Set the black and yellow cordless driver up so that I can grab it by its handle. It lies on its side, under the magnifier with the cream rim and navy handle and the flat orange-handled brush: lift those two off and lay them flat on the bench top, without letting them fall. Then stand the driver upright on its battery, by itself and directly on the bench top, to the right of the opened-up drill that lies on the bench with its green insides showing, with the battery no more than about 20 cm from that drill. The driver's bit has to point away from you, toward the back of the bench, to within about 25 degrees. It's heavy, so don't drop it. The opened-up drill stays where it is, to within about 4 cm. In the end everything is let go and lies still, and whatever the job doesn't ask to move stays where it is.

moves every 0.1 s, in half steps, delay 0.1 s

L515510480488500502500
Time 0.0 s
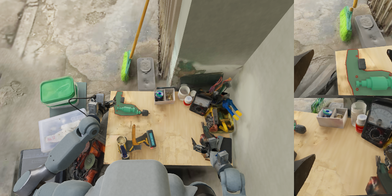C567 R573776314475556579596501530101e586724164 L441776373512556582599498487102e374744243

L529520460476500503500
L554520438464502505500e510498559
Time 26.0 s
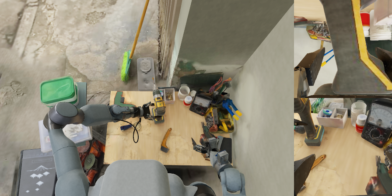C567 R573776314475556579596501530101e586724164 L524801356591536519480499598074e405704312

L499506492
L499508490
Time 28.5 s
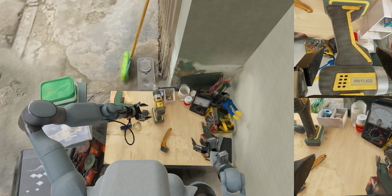C567 R573776314475556579596501530101e586724164 L506794352575561524470499595076e393683306

L498504498
L498502498
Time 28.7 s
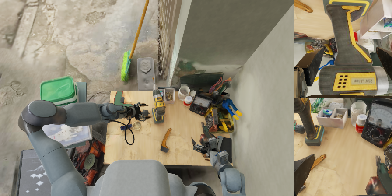C567 R573776314475556579596501530101e586724164 L506794352575561524470499595076e393683306

L498502498
hold
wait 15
done
